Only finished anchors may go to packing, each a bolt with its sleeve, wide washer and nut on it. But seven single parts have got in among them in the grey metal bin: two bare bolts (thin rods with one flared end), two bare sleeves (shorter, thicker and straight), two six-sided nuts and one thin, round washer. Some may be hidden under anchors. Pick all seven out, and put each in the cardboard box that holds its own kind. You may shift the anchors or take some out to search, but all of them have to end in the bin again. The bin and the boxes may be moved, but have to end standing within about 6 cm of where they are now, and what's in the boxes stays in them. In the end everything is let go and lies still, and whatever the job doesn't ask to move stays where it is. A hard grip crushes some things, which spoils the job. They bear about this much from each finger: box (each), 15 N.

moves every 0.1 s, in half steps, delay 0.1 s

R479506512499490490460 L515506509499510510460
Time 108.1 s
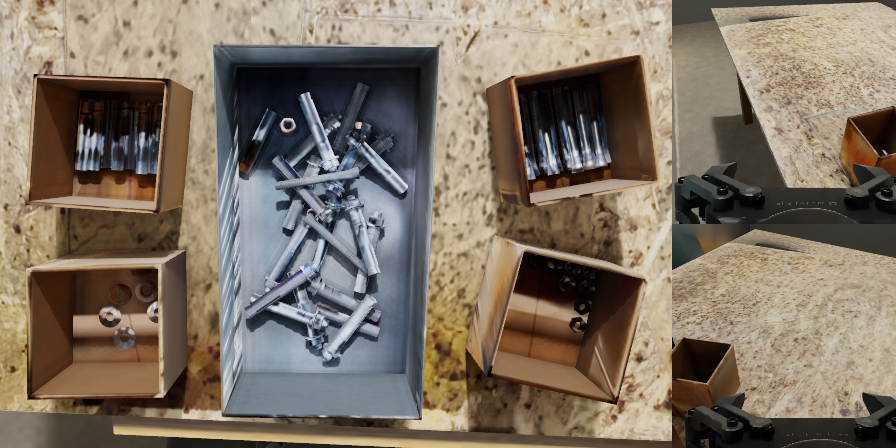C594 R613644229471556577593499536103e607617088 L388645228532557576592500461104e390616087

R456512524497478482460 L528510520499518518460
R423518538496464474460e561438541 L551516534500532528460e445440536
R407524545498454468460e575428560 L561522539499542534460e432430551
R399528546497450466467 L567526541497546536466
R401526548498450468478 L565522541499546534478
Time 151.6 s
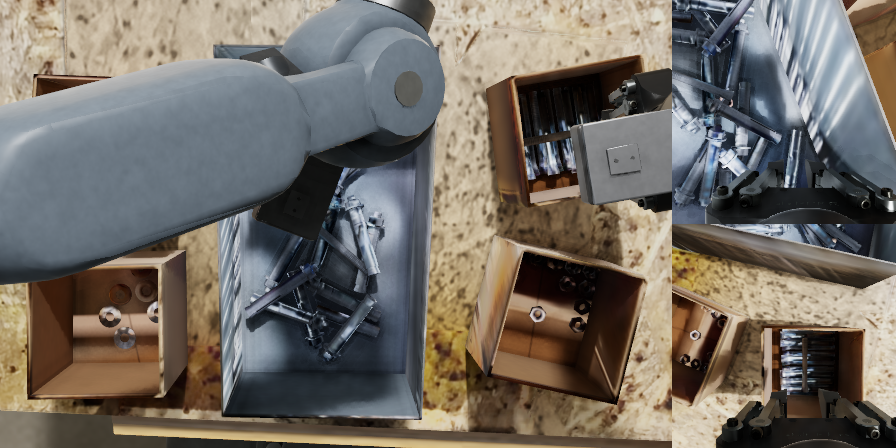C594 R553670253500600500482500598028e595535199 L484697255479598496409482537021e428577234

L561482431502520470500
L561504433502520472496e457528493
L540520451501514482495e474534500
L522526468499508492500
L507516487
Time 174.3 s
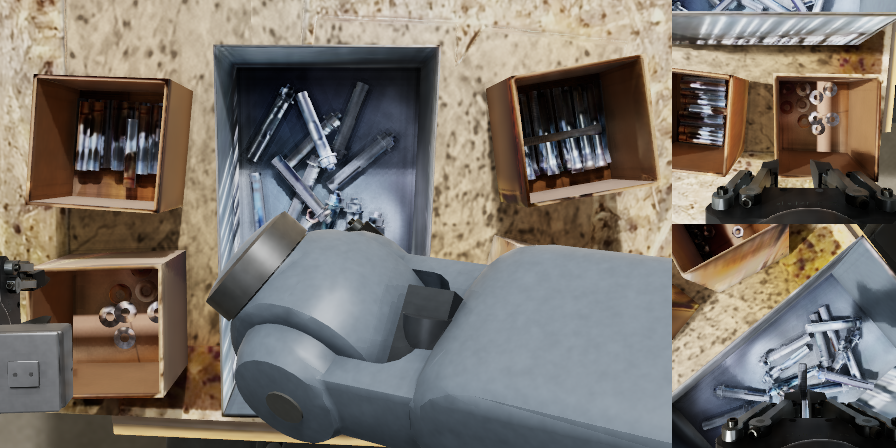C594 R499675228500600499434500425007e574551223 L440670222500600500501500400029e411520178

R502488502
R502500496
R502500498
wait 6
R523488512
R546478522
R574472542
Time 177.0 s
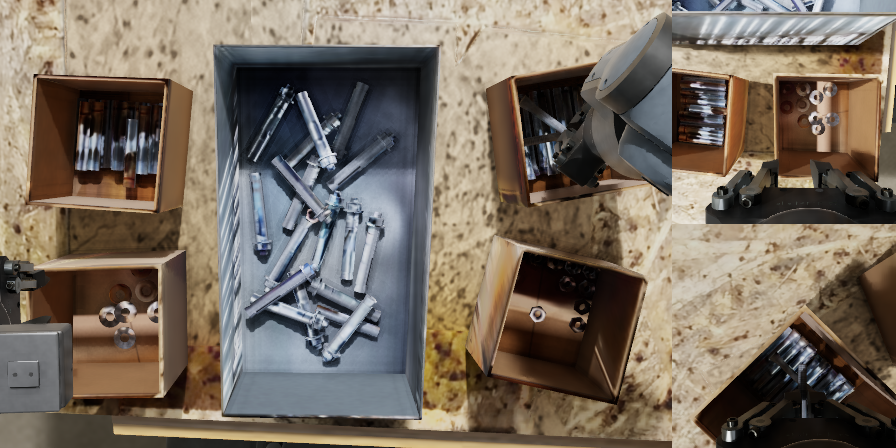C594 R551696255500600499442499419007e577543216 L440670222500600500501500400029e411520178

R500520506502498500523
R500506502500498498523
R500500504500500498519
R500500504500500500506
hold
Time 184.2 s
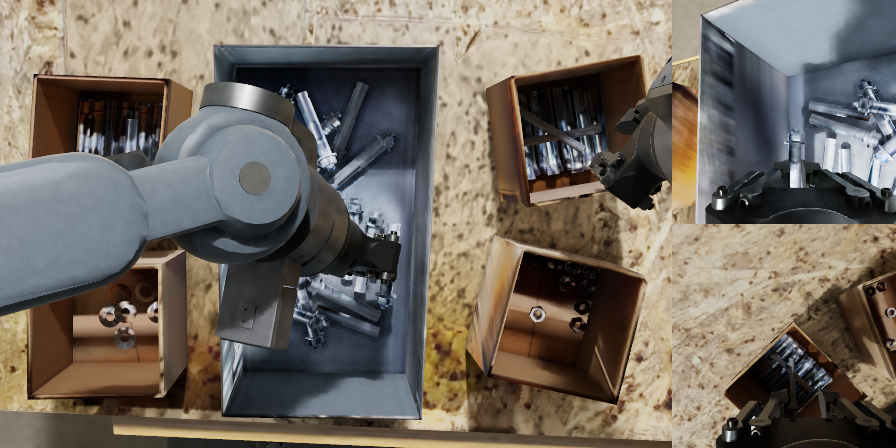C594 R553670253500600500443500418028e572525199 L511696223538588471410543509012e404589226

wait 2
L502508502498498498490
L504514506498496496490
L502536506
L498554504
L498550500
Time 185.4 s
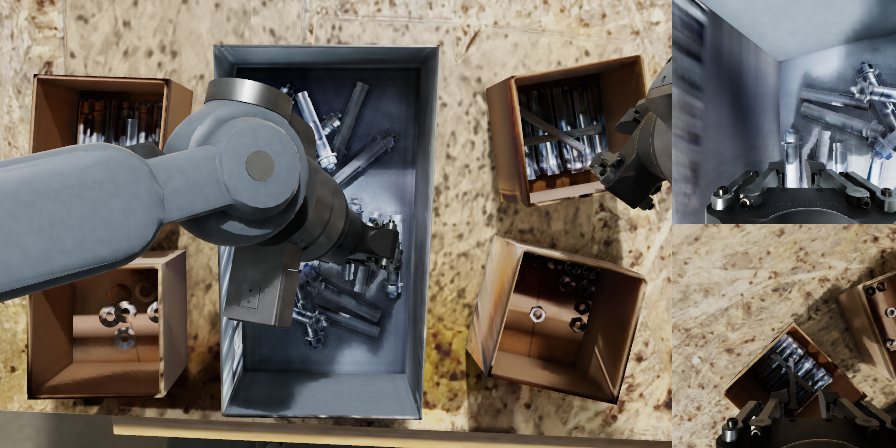C594 R553670253500600500443500418028e572525199 L512705224541586470411544507020e406595227

hold
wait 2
L498474498497490508500
L498446500495480514500
L498424498496464522500
L495418488492452529500
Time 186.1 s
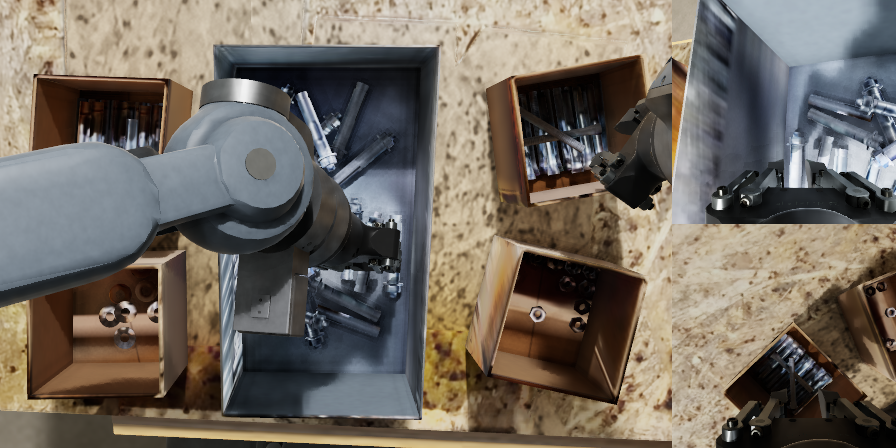C594 R553670253500600500443500418028e572525199 L511699224537589472407537494020e406590227

L486438473493446533500
L480460470493440537500
L471482458493436537500
L473492460499434534500
L472506456500434530500
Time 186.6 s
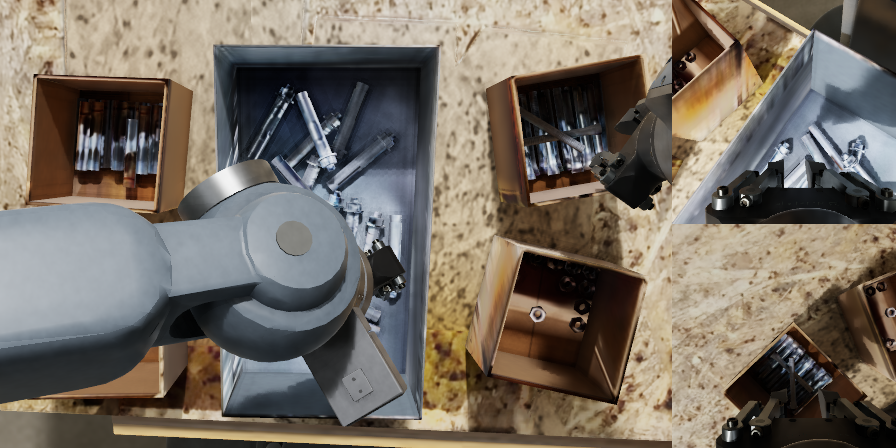C594 R553670253500600500443500418028e572525199 L506688218521596483419507441020e410577227

L475514458502436528500
L479532466502444526500e638346499
L467544491510446529500e662352493
L466548505510458523500e620420495
L476542506507474515500e574474502
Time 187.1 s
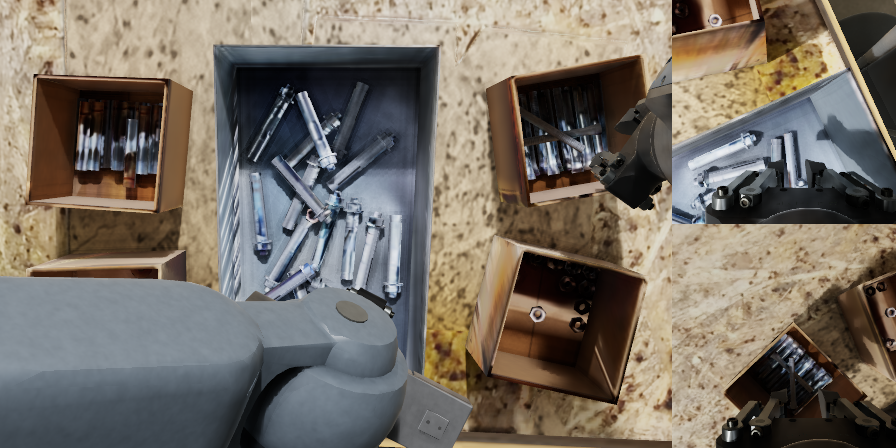C594 R553670253500600500443500418028e572525199 L502694210507599491457495410020e428560228

L490522503502490506500
L498506502
hold
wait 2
L500508502
L500514502502498502500
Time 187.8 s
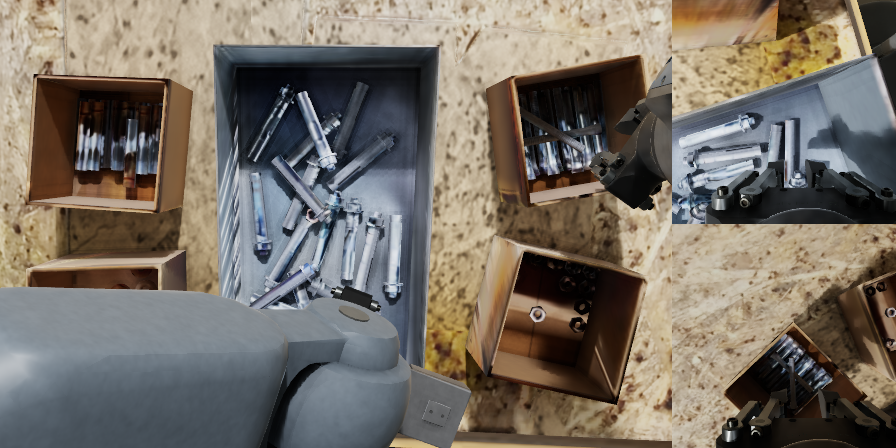C594 R553670253500600500443500418028e572525199 L500698210503600493465495407020e437557228

L498518500e536486497
L498516498e540482495
L496516504
L498516502
L500518498
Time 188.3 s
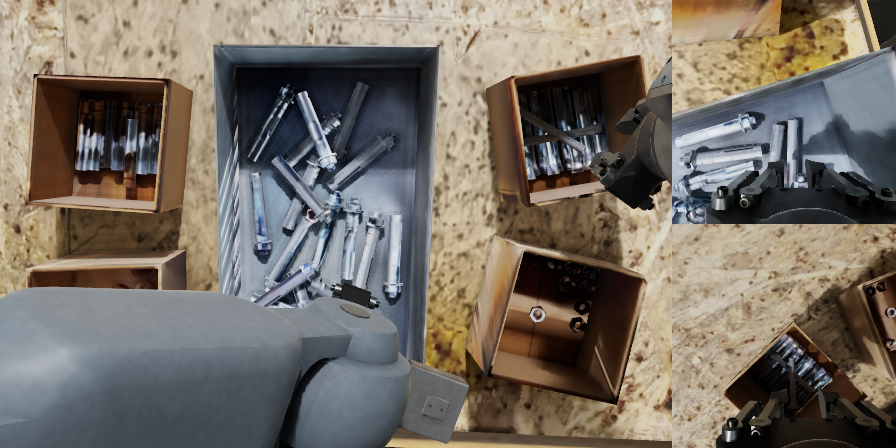C594 R553670253500600500443500418028e572525199 L500702211503600494466495406020e442556228

L502518498e516506503
L502518498e516506503
L500516498
L500516500
L500518498
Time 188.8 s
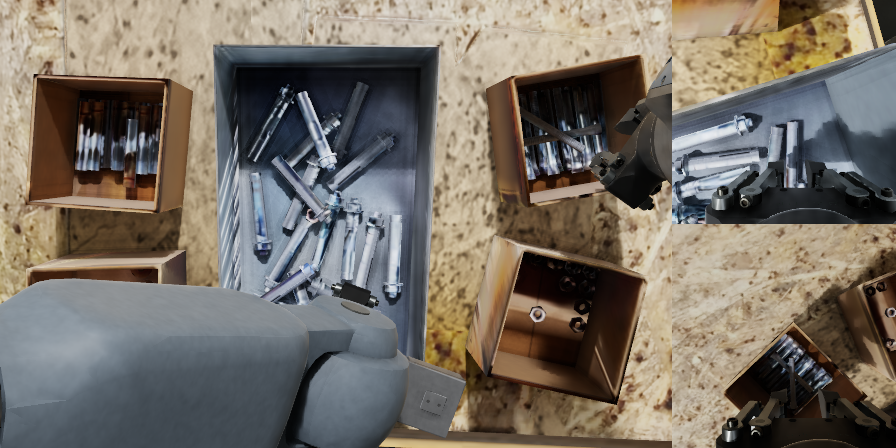C594 R553670253500600500443500418028e572525199 L500706210503600494466495406020e445558230

L500512500500500500480
L500504498500500500480
L500502498500500500488
L500502498500500500492
L500502498500500500492
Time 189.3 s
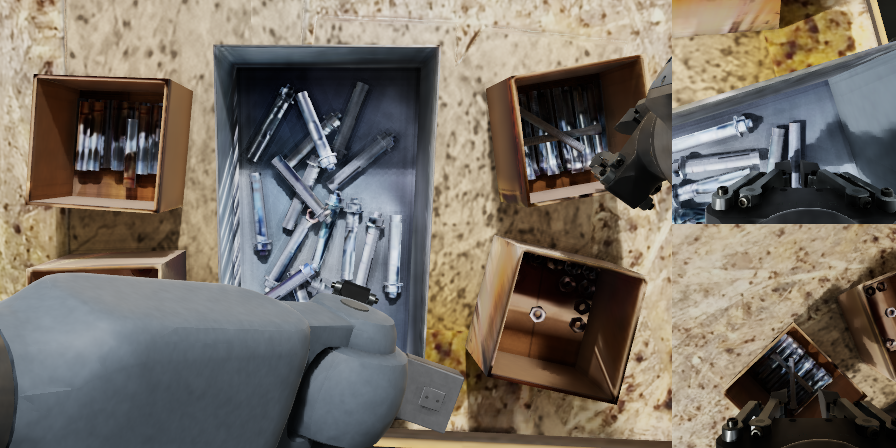C594 R553670253500600500443500418028e572525199 L500708210503600494466495406010e445560230

L500502498500502500492
L515498491494502500492
L533496483490500501492
L527472492494500498492
L507448508
L493416517
L491396515
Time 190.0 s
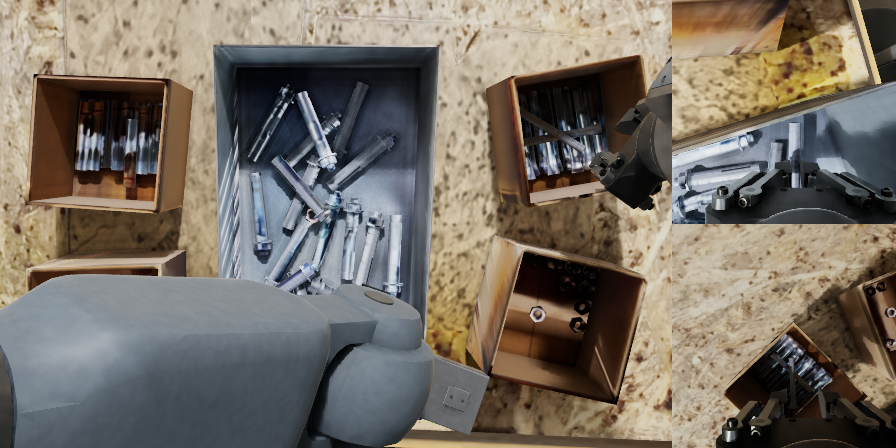C594 R553670253500600500443500418028e572525199 L504701209503599489466491407010e445555227

L490378521
L488370521
L471378536e457402407
L452390550506498502492e456412401
L421434568508494503492
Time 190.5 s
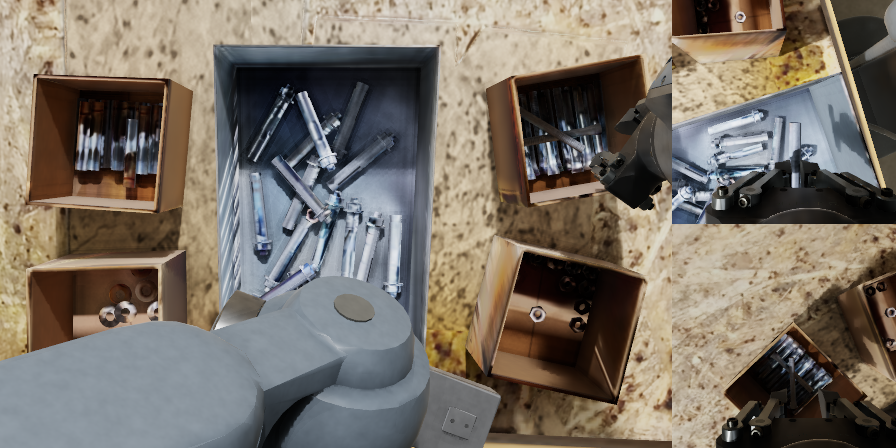C594 R553670253500600500443500418028e572525199 L498671215503599489465491407010e433534211

L408470577508494501492
L420492558504494502492
L447496540e484488477
L475500520e501490486
L491500511
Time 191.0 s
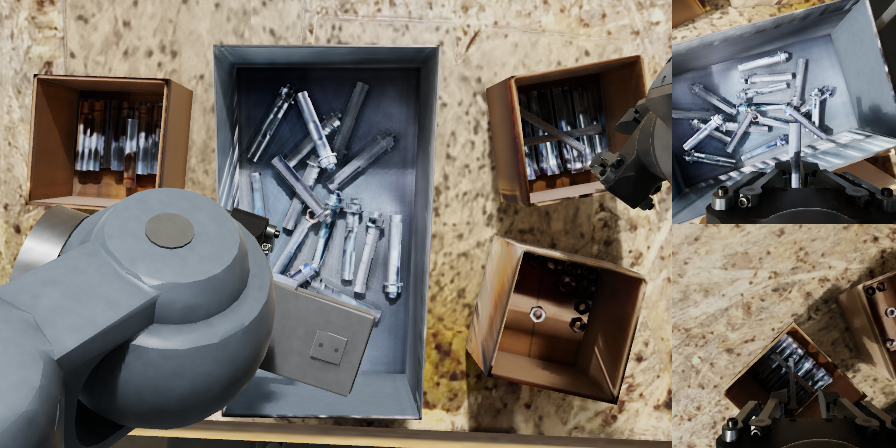C594 R553670253500600500443500418028e572525199 L481665228502600493468494405010e423528200

L500498502
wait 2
L479496516502498500492
L456494533502496500492
L428488556504494502492
L411486569506494502492
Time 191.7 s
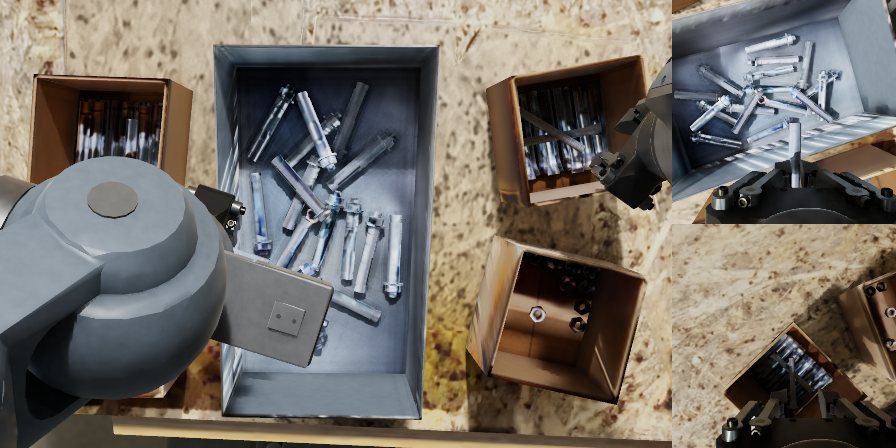C594 R553670253500600500443500418028e572525199 L474664233501600494469495405010e420527198

L401484574506492502492
L401484574506492502492
L417500567506492500492
L430516556506494500492
L458562529
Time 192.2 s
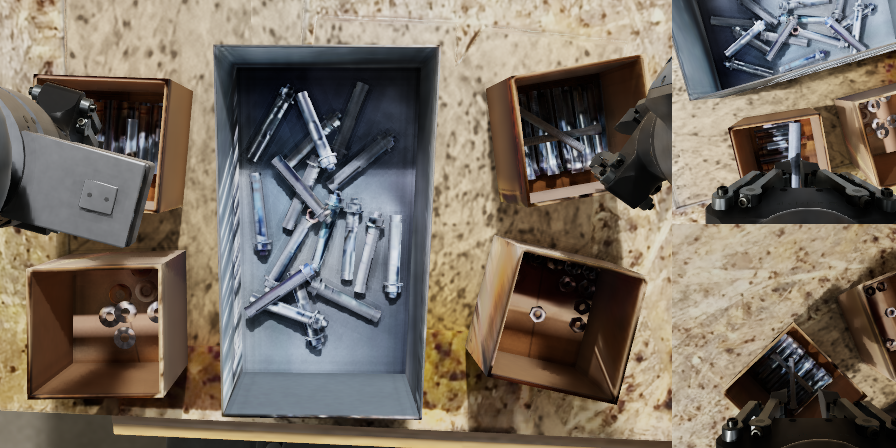C594 R553670253500600500443500418028e572525199 L452663250500600500474500403010e411530196

L483596513e480556558
L496618494e483572570
L502620496
L502606496
L500592496
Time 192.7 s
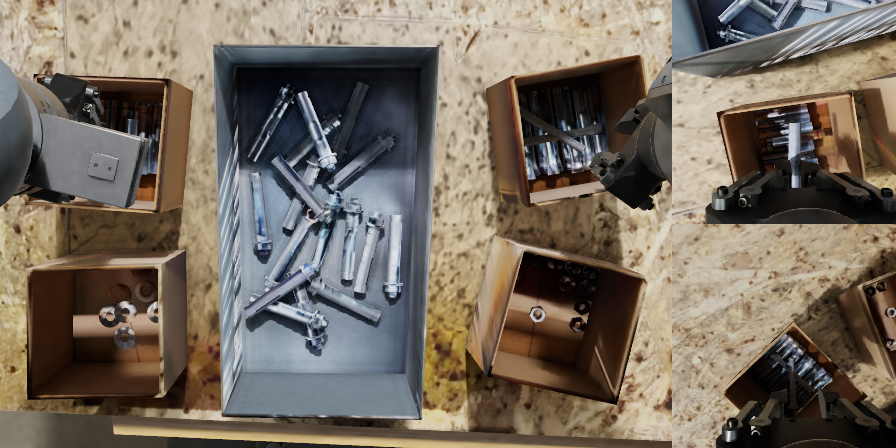C594 R553670253500600500443500418028e572525199 L448687253500600501475501403010e408543208

L498562500
L498542498
L498518502500498500522e495518510
L498506500500498500522e494510502
L502500502500500500518
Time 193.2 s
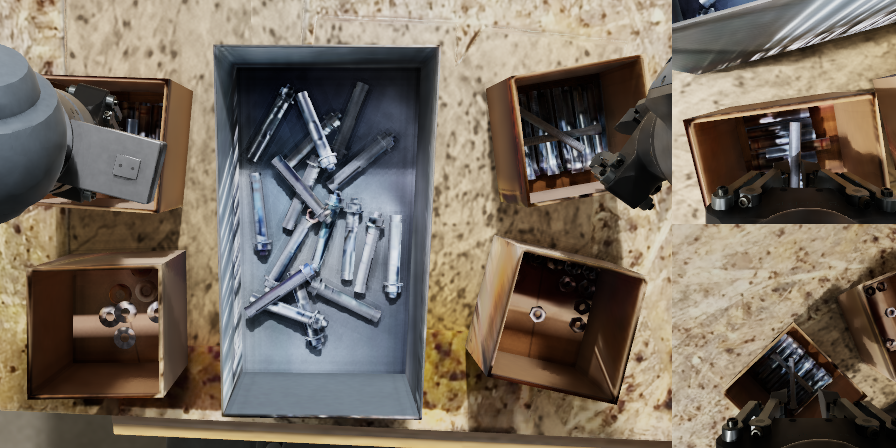C594 R553670253500600500443500418028e572525199 L448699253500600500475500403018e408551215

L502500502500500500506
hold
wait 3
R474496496 L500470500
R447492490502502500500 L500438500
R412488483502504500500 L500398502
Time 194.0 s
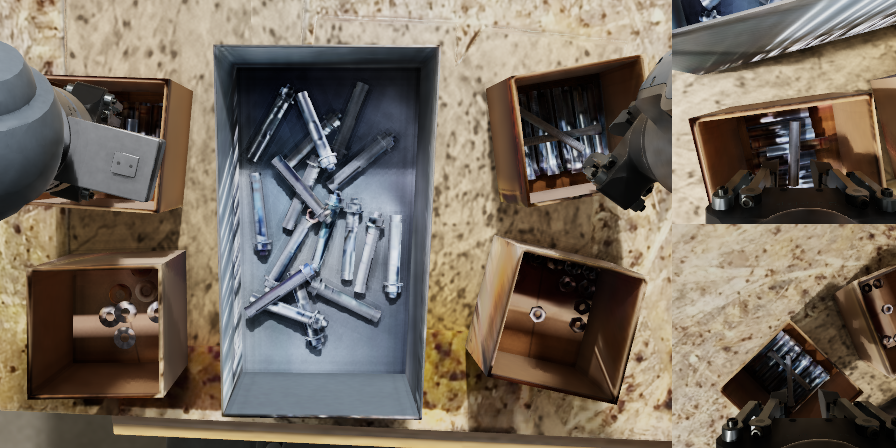C594 R549669252500600500442500419028e570524199 L448696253500600500475500403030e407549213

R394486476500506500500 L500378500
R382484475500504500500 L486388499
R382484475500504498500e454496506 L472408496e462466431
R386492477500504498493e461506515 L461452491e460490451
R386502479500506502493 L465484493
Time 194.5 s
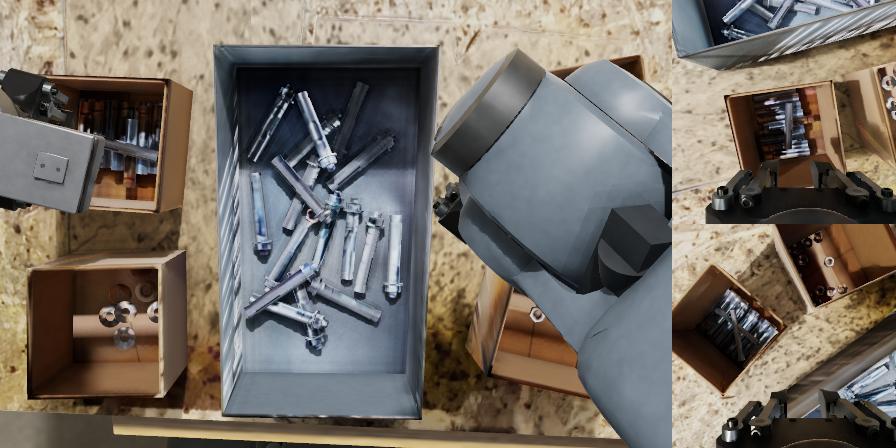C594 R522666246501600500437500423027e557523201 L444671253500600500475500403030e403537198

R406542483500508500494 L479502490
R425578490502510500500e474560574 L494502494
R437600485500514500500e504588600
R434604483498514502500
R443590486498512502500
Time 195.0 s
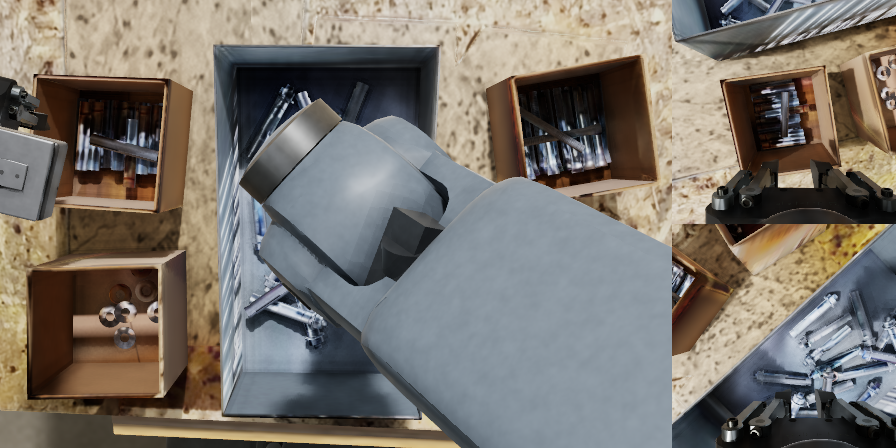C594 R502681242501600501429502429021e549534214 L440670252500600500475500403030e400537195

R453578490498510502500e507594568
R465552495498508502500e518578551
R475536494498506502500
R484516503
R494506502e509516509
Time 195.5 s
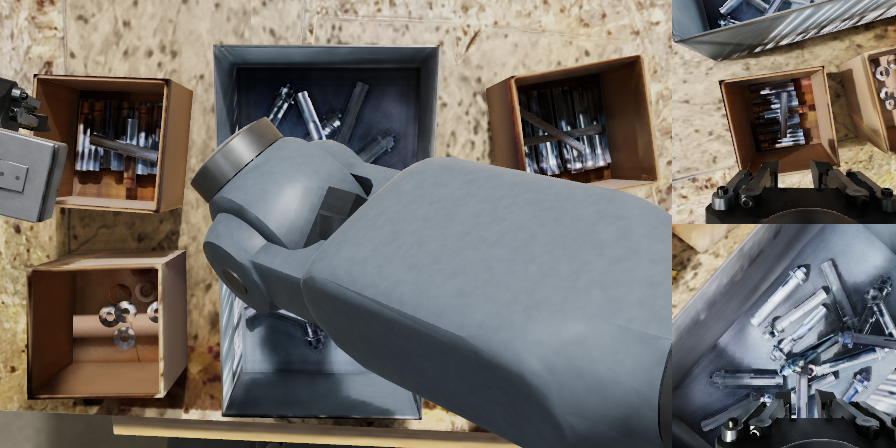C594 R493696240500600500425500434021e550552227 L440670252500600500475500403030e400537195

R498500504e515512507
hold
hold
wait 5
R500506500
R502514498
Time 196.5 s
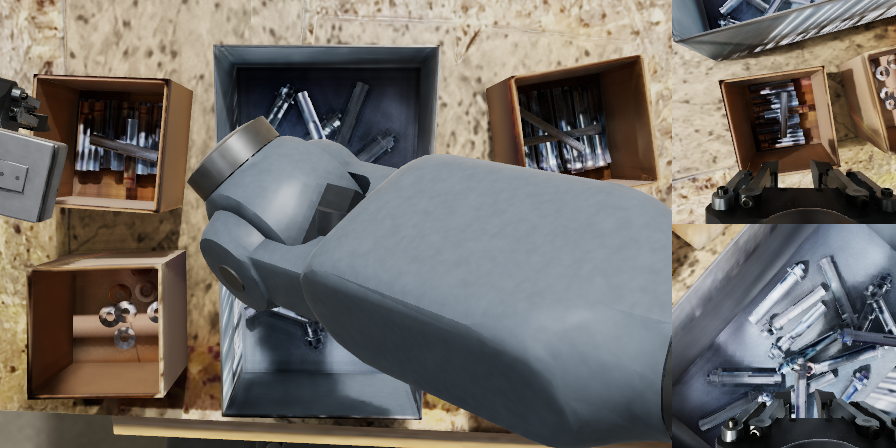C594 R493697240500600500424500435021e551554229 L440670252500600500475500403030e400537195

R504520498e536544521
R506522498e546556524
R498520494
R496518496
R498518500e525544514
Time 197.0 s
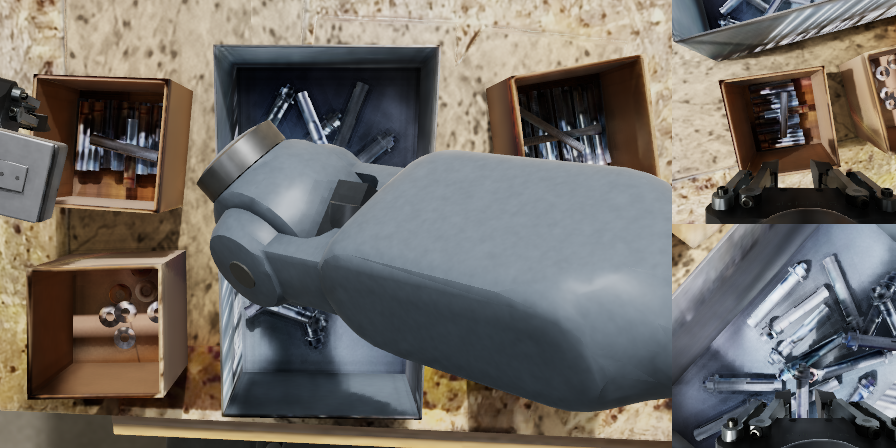C594 R493701240500600500424500435021e557562232 L440670252500600500475500403030e400537195

R500522498e531552516
R498514494498502502479
R498504498498500500479
R498500502500500500488
R498500500500500500490e510514503
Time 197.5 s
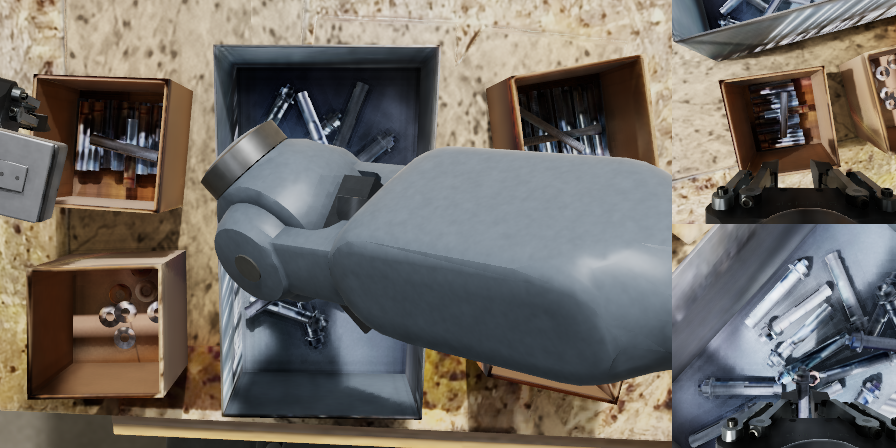C594 R494704240500600500424500435012e560569234 L440670252500600500475500403030e399537195

R498500498500500500490e512514503
R498500496498500500490
hold
hold
hold
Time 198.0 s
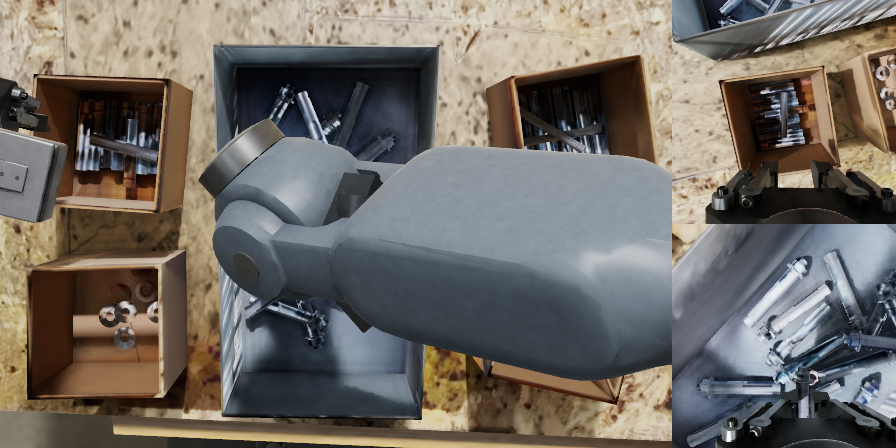C594 R493704240500600500424500434012e562570234 L440670252500600500475500403030e399537195

hold
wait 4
R500476500500508502490
R500452500500514504490
R494426504501528510490e549470482
R490416503501540512490e558472477
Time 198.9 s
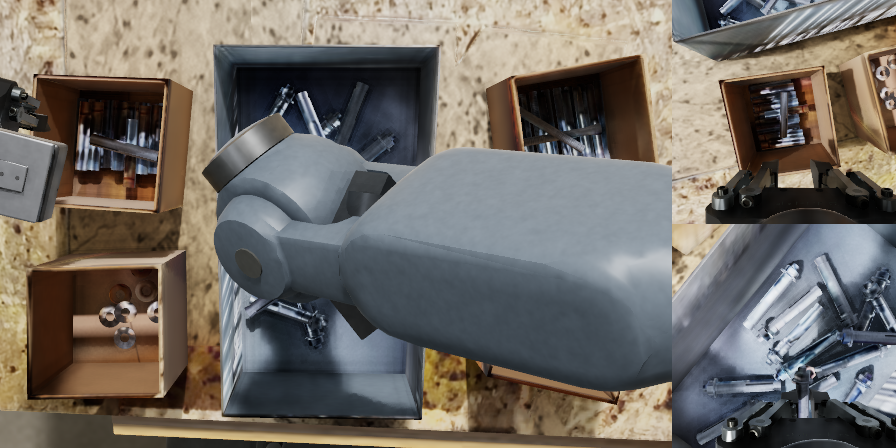C594 R493698240498600499419498441012e565568233 L440670252500600500475500403030e399537195

R480440504497554514490
R470468502495560516490
R480494504495546512490
R486502499497530508490e524532504
R492506497498516504490e516528505
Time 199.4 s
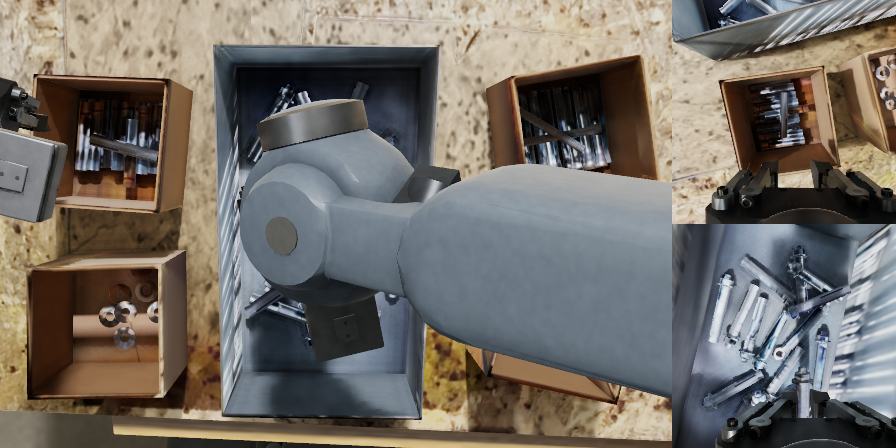C594 R488688242486599500403486482012e574566230 L440670252500600500475500403030e399537195

R496502494
R498500496
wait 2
R490522499496518506490
R482544499493534511490
R488572499493530509490
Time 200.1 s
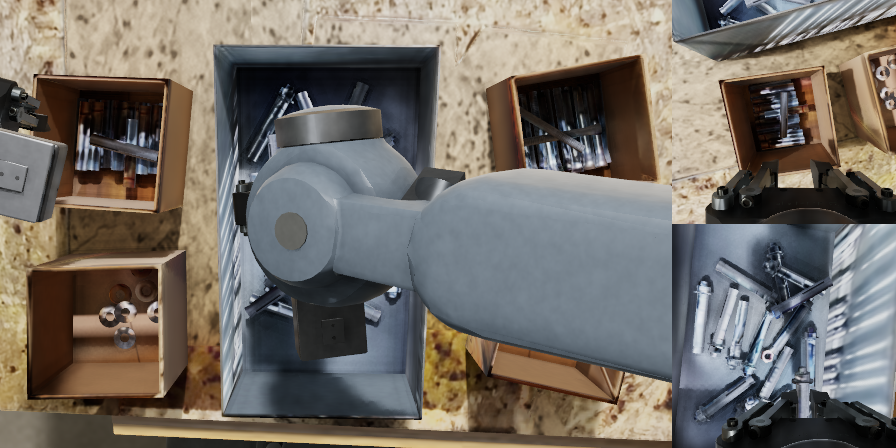C594 R486691241482598500402482495012e576571231 L440670252500600500475500403030e399537195

R492586503496520504490
R498572500498508500490
R500548498e499548508
R500522504500500500514e508534503
R502508500498502500509
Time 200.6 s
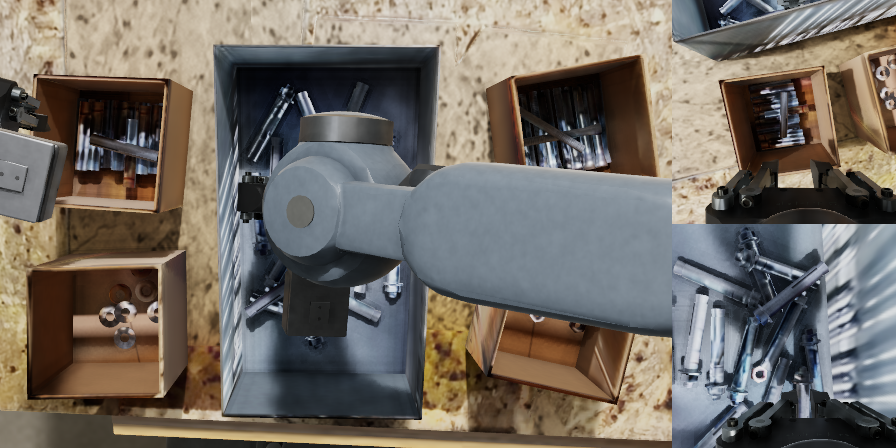C594 R484706241479598500403479506012e576583234 L440670252500600500475500403030e399537195

R504502502500502498506
hold
hold
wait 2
R502474498
R504448494
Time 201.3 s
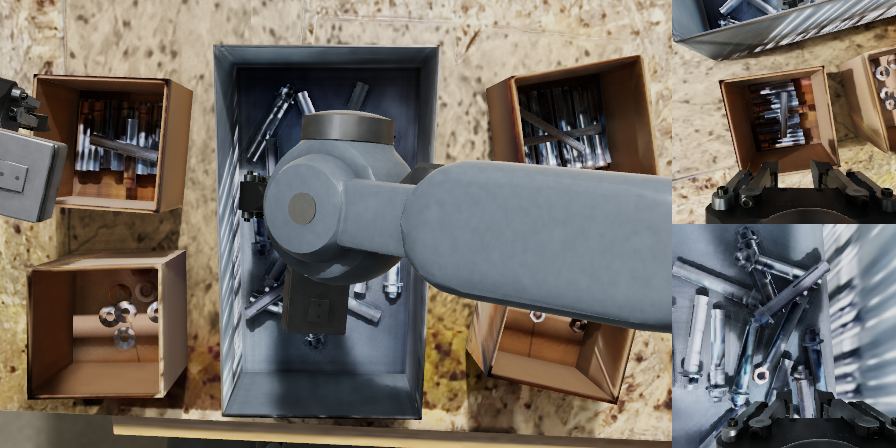C594 R484706241479598499402480508019e576584234 L440670252500600500475500403030e399537195

R505418484500508498508
R510406471496516496508
R511434457493534490500
R516470451491552483496
R516514449491546483494e483522511
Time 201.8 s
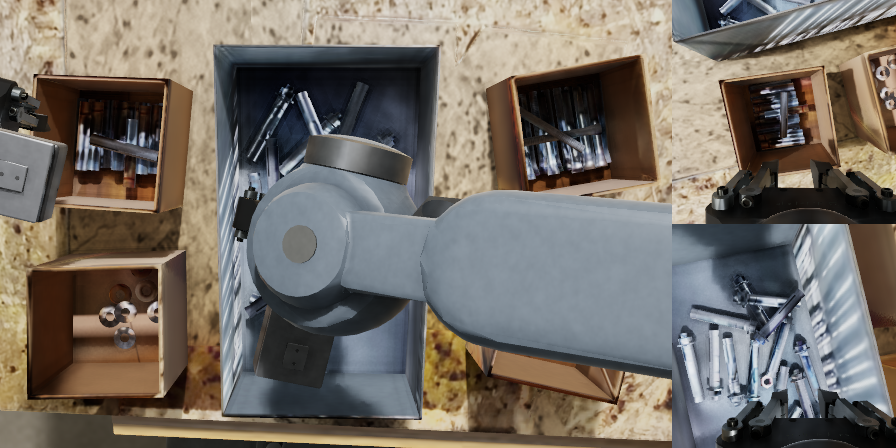C594 R487689235485599499405486529026e579576231 L440670252500600500475500403030e399537195

R511538463495534488495e481540514
R508548471496518494500
R503538484498506496500
R502522496
R500508500
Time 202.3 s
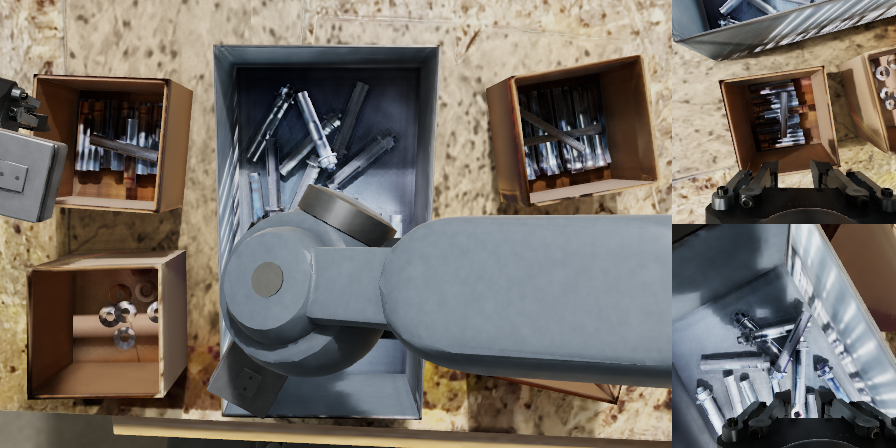C594 R489696229493600498413495549021e576581234 L440670252500600500475500403030e399537195

hold
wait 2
R502510500
R500516500
R500520500
R500520502
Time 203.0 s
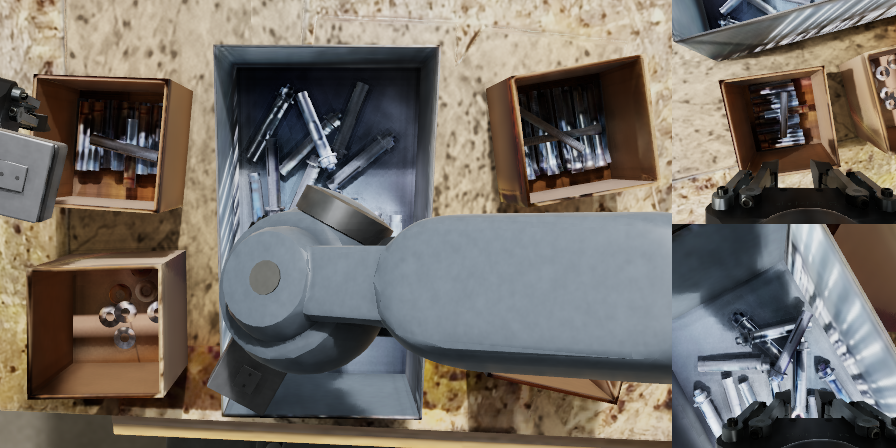C594 R489698229493600498413495549021e575583234 L440670252500600500475500403030e399537195

R500522500
R500520498
R500520498
R500520500
R500520500
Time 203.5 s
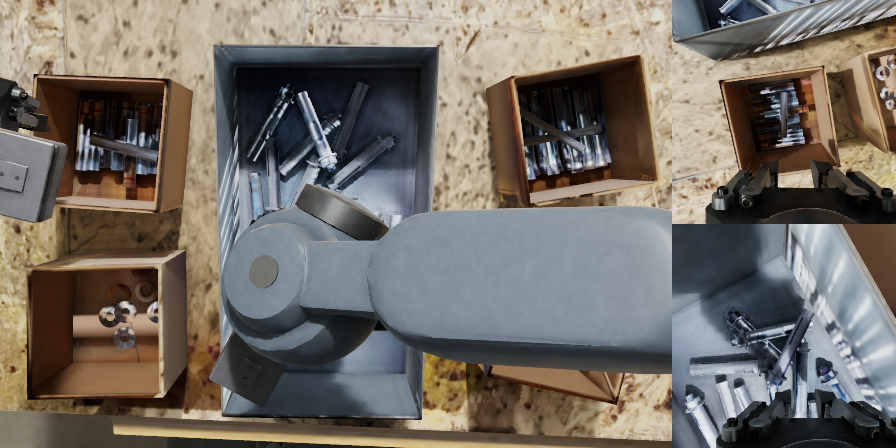C594 R488703229493600498413495549021e573586235 L440670252500600500475500403030e399537195

R500520500
R500520500e504522502
R500520500e504524500
R500512498498502502479
R500504500498502502479
